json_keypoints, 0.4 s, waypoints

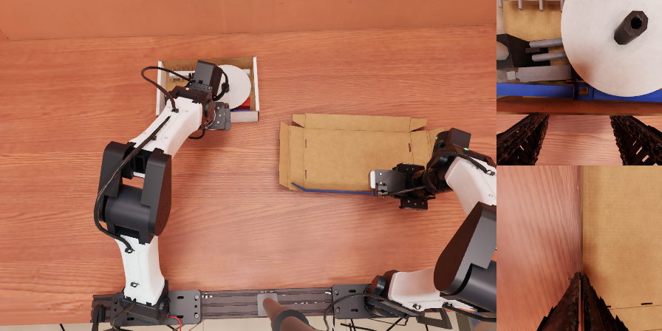R 246 -313 44, 10 26 -96, 99 -8 8, 2. L 457 135 43, 33 2 -95, 1 -100 -1, 80. Camera 38 30 885, 33 0 -95, -3 -100 -1
{"right": {"points": [233.6, -344.4, 158.9, 234.9, -311.9, 42.9, 257.2, -313.7, 44.8]}, "left": {"points": [418.3, 133.3, 156.8, 457.8, 85.3, 42.7, 457.1, 185.0, 44.1]}}

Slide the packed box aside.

{"right": {"points": [233.4, -344.3, 158.6, 235.8, -312.0, 42.7, 255.7, -313.7, 44.3]}, "left": {"points": [421.9, 138.6, 150.3, 460.9, 89.7, 36.3, 459.7, 189.6, 36.9]}}
